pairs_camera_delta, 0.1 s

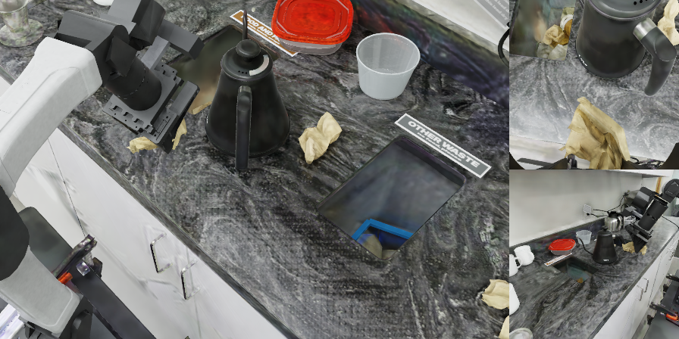R -156 -47 955, 25 27 93, 81 48 -35, 59. Camera 841, 0 -63 -78

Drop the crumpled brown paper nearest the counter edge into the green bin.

position x=-9 y=-67 z=+57 rotation rx=+5.2 ry=+3.4 rz=+2.2 grip=-4
